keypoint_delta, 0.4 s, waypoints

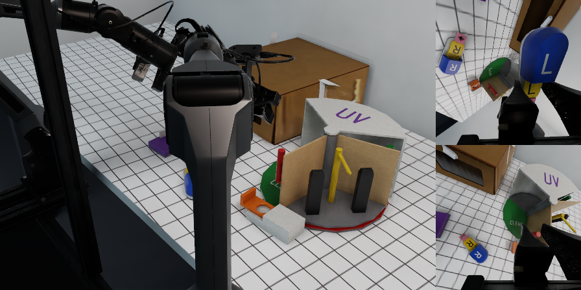R 86 428 795, 51 77 38, 78 -22 -59, 30. L -45 397 915, 78 60 17, 38 -67 64, 43. Camera 626, 0 53 85, 100 0 0

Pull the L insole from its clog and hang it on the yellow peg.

R484480503474514493493498522 L498500498498501494511486506
